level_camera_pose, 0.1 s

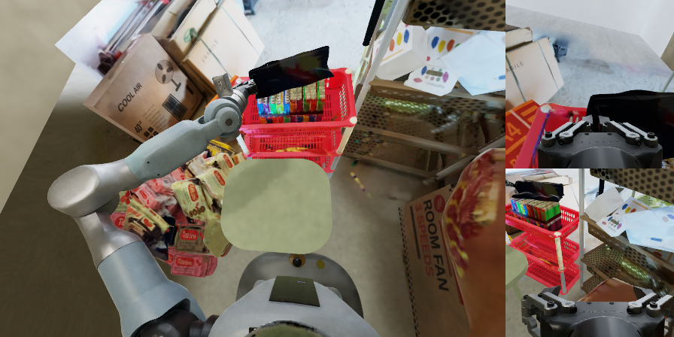R 580 466 91, -32 59 74, 91 -3 42, 104. L -114 574 581, 17 48 86, 98 -21 -7, 9. Camera 1330, -17 91 38, 98 19 0
R645617273468559574591497542104 L472643395517548586598479493009

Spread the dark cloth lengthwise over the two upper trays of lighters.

L472646394513535593598483493000
